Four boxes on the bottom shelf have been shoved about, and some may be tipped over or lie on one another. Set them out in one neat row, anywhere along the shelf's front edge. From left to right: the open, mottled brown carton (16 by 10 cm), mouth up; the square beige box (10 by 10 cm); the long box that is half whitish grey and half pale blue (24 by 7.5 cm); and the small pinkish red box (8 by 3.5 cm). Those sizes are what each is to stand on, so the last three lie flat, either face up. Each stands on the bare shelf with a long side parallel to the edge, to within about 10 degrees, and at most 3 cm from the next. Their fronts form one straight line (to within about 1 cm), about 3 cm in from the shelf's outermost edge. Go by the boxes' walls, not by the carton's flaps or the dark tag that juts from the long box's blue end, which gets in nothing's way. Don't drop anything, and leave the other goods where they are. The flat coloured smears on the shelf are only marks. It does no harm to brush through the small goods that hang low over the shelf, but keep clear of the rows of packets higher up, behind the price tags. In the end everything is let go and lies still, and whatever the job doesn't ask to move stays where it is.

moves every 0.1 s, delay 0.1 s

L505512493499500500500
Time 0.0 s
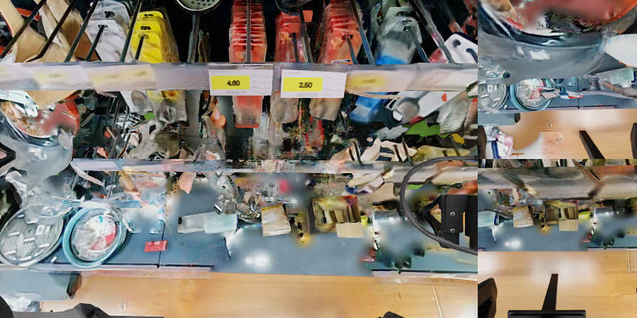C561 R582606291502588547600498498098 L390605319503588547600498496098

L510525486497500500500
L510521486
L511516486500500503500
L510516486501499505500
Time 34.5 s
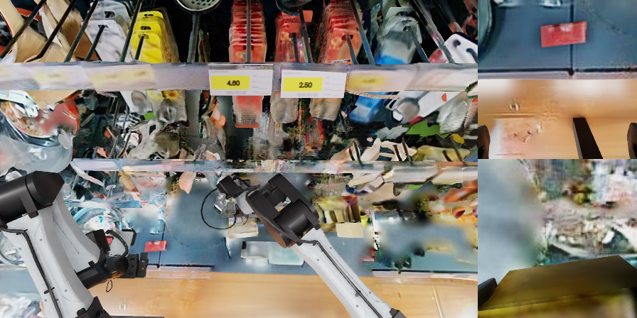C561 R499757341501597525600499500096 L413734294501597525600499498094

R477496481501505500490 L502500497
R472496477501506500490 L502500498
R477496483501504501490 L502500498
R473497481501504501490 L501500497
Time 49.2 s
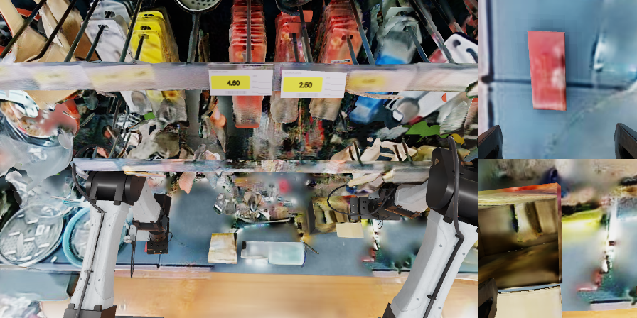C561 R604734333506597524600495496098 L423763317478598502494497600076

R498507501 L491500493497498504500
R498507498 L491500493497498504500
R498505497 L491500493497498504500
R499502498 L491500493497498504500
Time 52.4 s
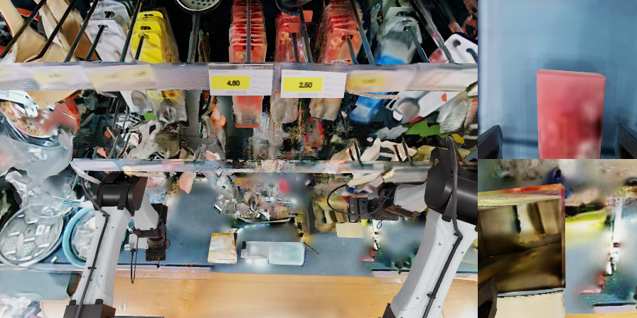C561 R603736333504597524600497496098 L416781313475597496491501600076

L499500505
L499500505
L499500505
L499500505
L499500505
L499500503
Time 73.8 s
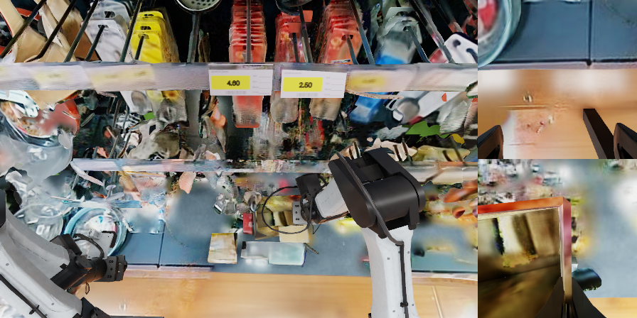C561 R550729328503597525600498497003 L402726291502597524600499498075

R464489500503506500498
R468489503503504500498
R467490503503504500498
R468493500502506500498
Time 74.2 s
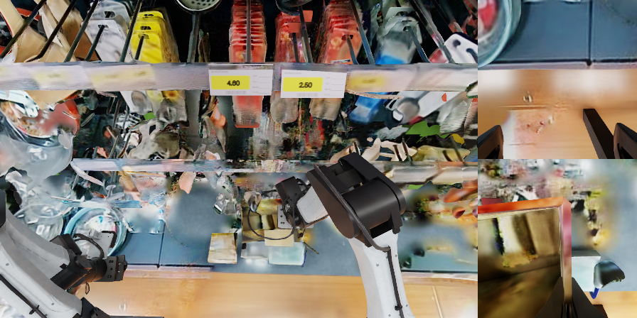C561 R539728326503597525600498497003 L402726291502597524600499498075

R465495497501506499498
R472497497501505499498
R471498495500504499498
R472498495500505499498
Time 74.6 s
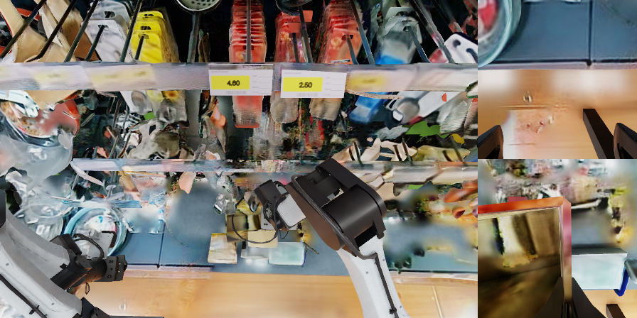C561 R526728324502597526600499496003 L402726291502597524600498498075

R466497496501505498498
R471495498501505499498
R470494497501504499498
R471495496501505499498
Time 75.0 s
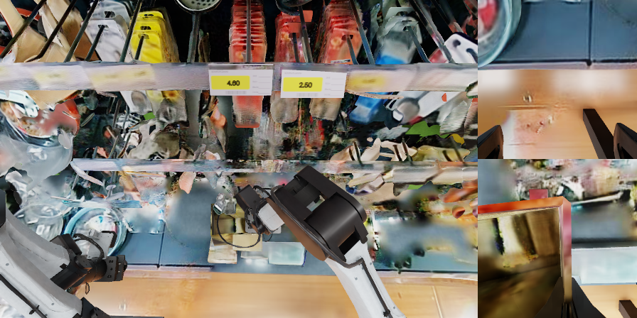C561 R515728322502597525600499495003 L402726291502597524600498498075

R466496496501505498498
R473496497501504498498
R471495496501504498498
R471494496501505498498
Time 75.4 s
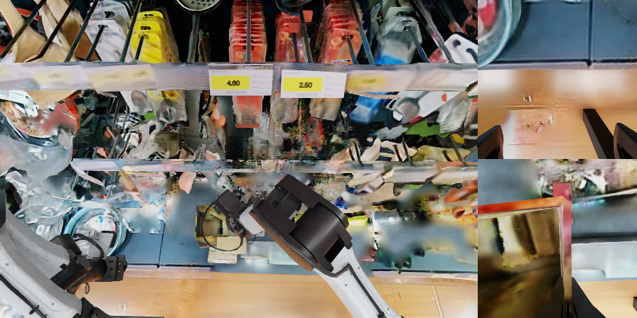C561 R503728320502597525600500494003 L402726291502597524600498498075

R466495496501505498498
R473494498502504498498
R472494496502504498498
R472494496501504497498
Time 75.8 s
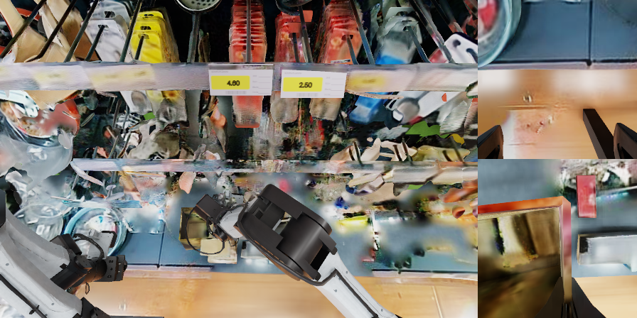C561 R492728318502597525600500493003 L402726291502597524600498498075

R466495497501504497498
R473494498502503498498
R472493496502503498498
R473494496501504497498
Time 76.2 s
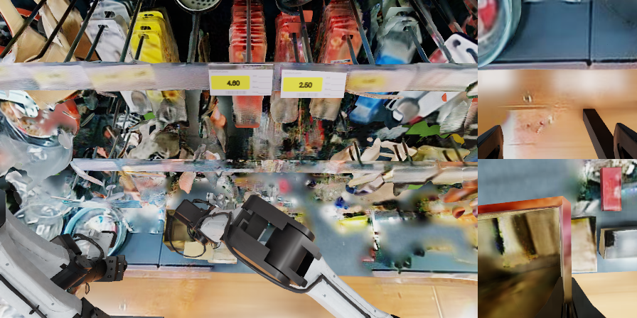C561 R480728316501597525600501492003 L402726291502597524600498498075

R466495497502504497498
R474494498502504497498
R475498496502503497498
R475504497502503496498
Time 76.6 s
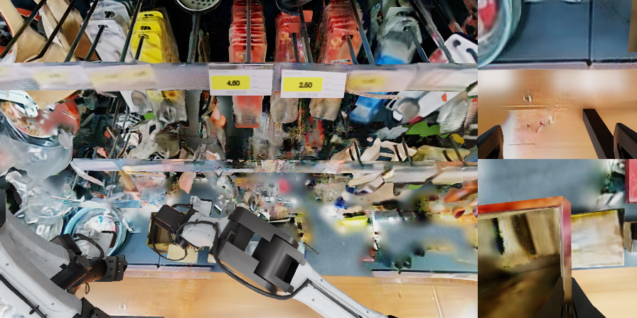C561 R468729314501597525600501491003 L402726291502597524600498498075

R474509498502504496498
R485520499502503496498
R497527499501503496498
R506530502502502496498
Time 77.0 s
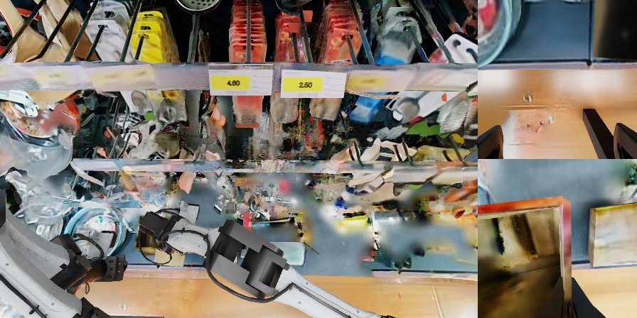C561 R458735312501597525599501490003 L402726291502597524600498498075

R509529505502502497498
R507522507503502498498
R501513511504502500498
R495503514505502503498
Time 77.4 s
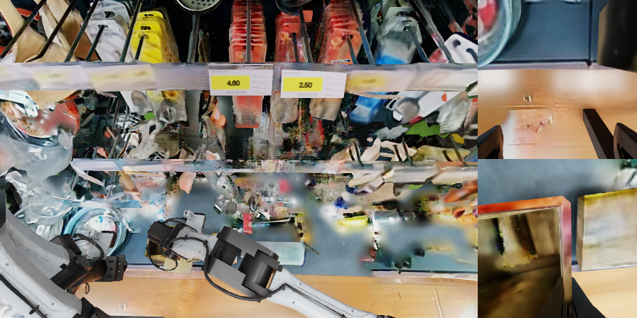C561 R463748309507597522599495490003 L402726291502597524600498498075

R494499515505502503498
R495498515505502503498
R498501514505502502498
R500502513504501501498
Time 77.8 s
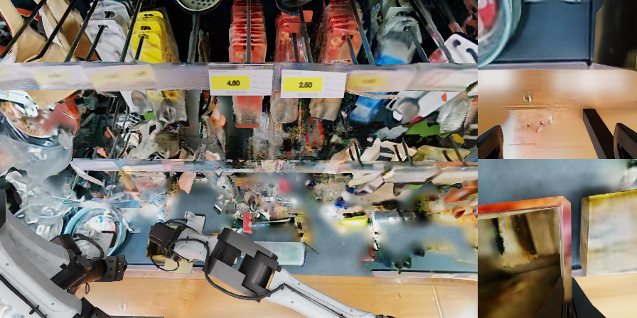C561 R462751309506597522599497489003 L402726291502597524600498498075

R500501512504501501498
R500499511504501500498
R499498510503501501498
R499498509503501500498
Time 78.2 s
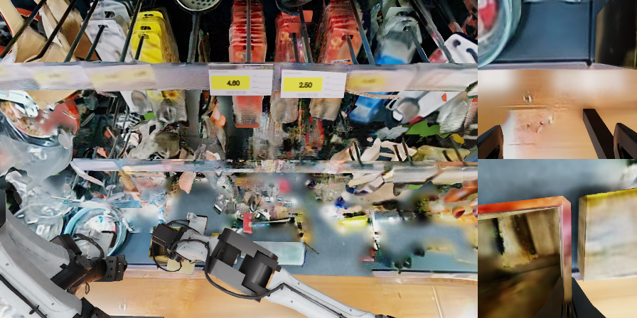C561 R464754309506597522599496489003 L402726291502597524600498498075

R499498509503501500498
R499497509503501500498
R500497509503501500498
R500497509503501500498
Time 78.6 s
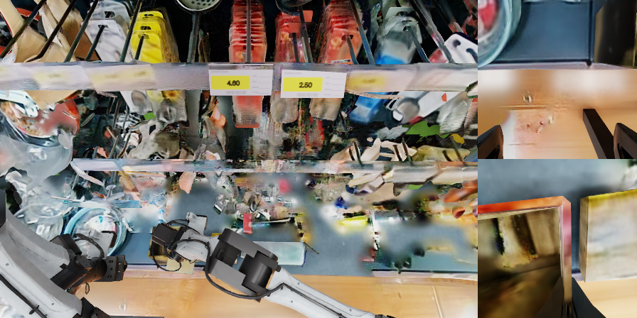C561 R463754309506597523599497489003 L402726291502597524600498498075

R500497509
R500497509503501500498
R501497509
R500497508
R501498509
R500497509503501500498
R500497509503501500498
R500497509
R501497509
R500497509
R500497508
R500497508
R501497508
R501497508
R501498508
R501497508
R501497508
R501497508
R501497508
R501498508
R501498508
R501497507
R501497506
R501497506
R501497505
R500497505
R500497505
R500497505
R500497505
R500497505
R500497504
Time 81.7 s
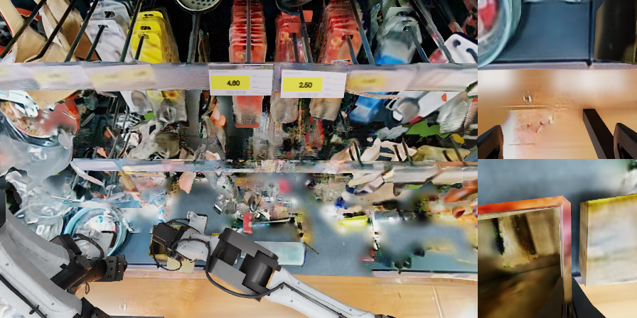C561 R463754310506597524599497488003 L402726291502597524600498498075

R499497503
R499497502
R498497501
R498497501
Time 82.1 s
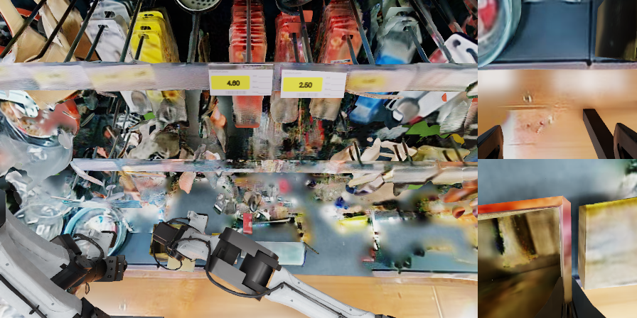C561 R464754311506597525599496488003 L402726291502597524600498498075

R498497501
R498497501
R498497501
R498498501
R498498501
R499498500
R500498500
R500498500
R500498500
R500498500
R500498500500500500540
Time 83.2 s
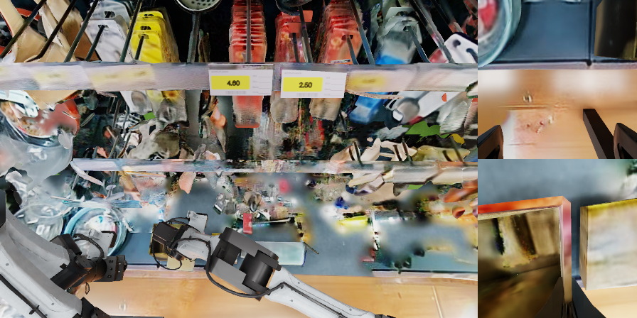C561 R463754311506597525599497488003 L402726291502597524600499498075

R500498500500500500540
R500498500500500500530
R500498499500500500505
R501498499
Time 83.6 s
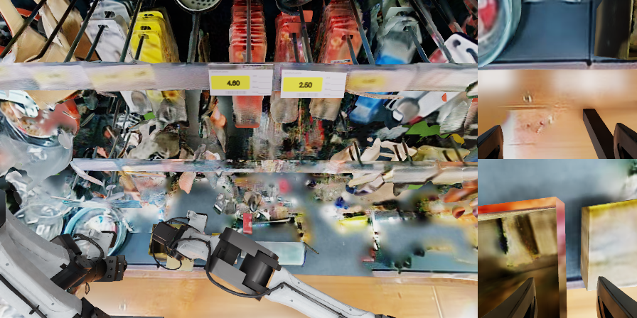C561 R463754312506597525599497488044 L402726291502597524600499498075

R501498499
R502498499
R502498499
R502498498
R502498499
R502498498
R502498498
R502498499
R502498499
R502498498
R502498499
R502498499
R502498499
R502498499
R502498499
R502498499
R493486503501500502500
R485473508502500504500
R485459503502500504500
R486444498502500504500
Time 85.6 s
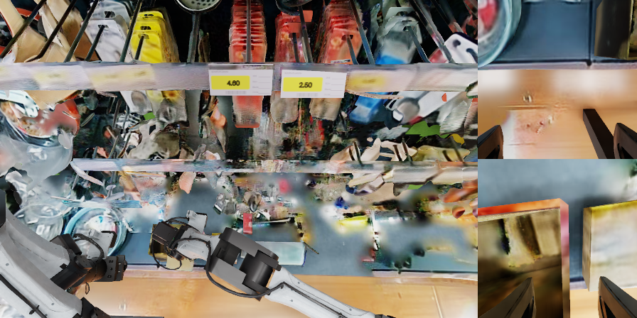C561 R463753312505597525599498488045 L402726291502597524600499498075

R496433500502499504500
R505431505502499505500
R517449513502498504500
R524469519502497503500
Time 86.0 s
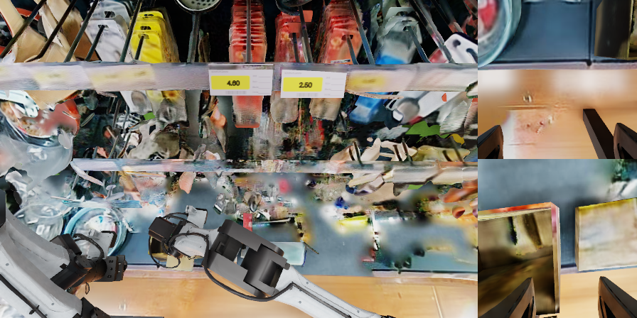C561 R465738311504597526599499488045 L402726291502597524600499498075

R532485525502497502500
R525492518501497502500
R521489517501495503500
R517485520502494505500
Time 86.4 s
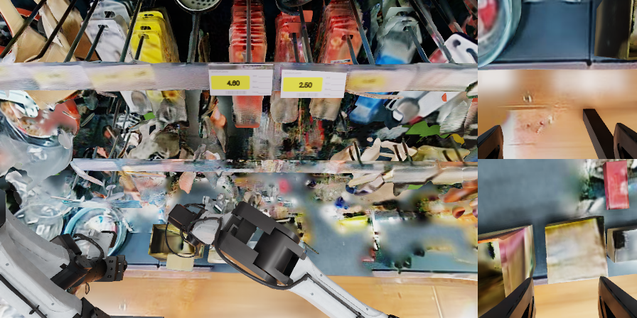C561 R479736317507596525599497486045 L402726291502597524600499498075

R519482522502493505500
R511483519502494505500
R514492517501494504500
R516500512500494503500
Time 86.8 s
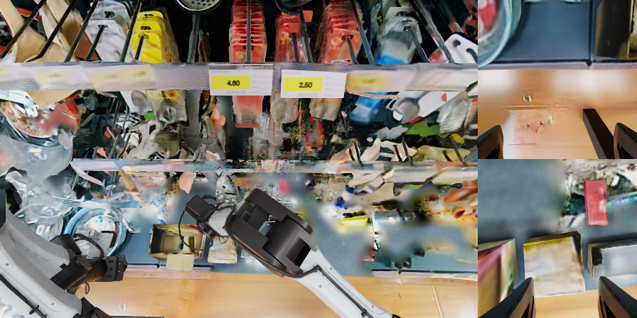C561 R488736323506596527599497488045 L402726291502597524600499498075

R522506508499493502500
R520514507498493502500
R518522508498494502500
R516531506498494502500
